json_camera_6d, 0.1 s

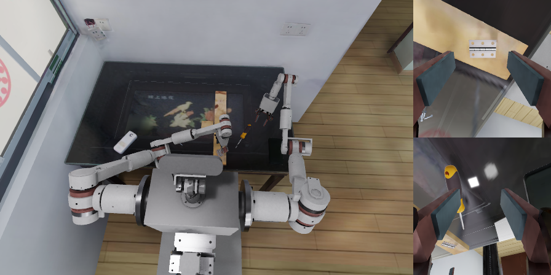R 328 -95 1341, -14 64 76, 84 47 -25, 47. L 81 57 1281, 0 45 89, 38 82 -42, 60. Camera 1260, 0 -46 -89
{"right": {"position": [0.328, -0.095, 1.341], "rotation": [0.518, -0.605, 0.604, 0.845, 0.474, -0.250], "gripper": 0.047}, "left": {"position": [0.081, 0.057, 1.281], "rotation": [0.925, -0.340, 0.170, 0.380, 0.824, -0.421], "gripper": 0.060}}

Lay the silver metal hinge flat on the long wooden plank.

{"done": true}
